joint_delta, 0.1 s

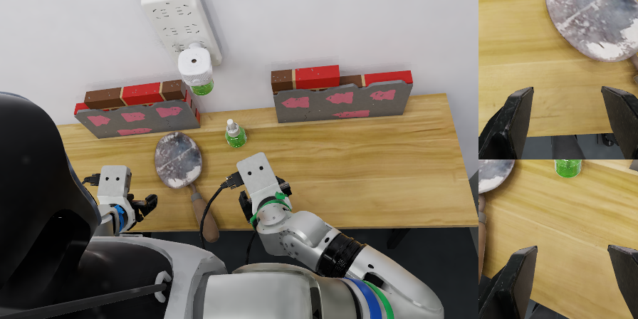R joints -13 -48 45 -31 60 33 -36, 233 -74 87, 64 35 -68, 48 -88 -1, 55. L joints -13 63 -50 -32 -78 14 56, 206 170 74, 62 4 -78, 3 -100 -3, 55. Camera -17 -189 717, 43 22 -88, 11 -97 -20

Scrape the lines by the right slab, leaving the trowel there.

R438677578557490571377501 L586699544580594377133501
